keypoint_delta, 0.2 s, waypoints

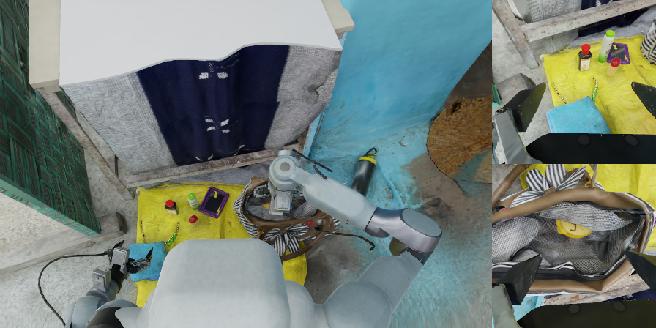R 108 1236 435, -4 99 10, -100 -5 5, 101. L -347 1255 282, 22 59 77, 97 -2 -25, 101. Camera 1483, 1 91 42, 100 -1 0

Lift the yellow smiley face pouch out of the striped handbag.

R498529499499501480499501482
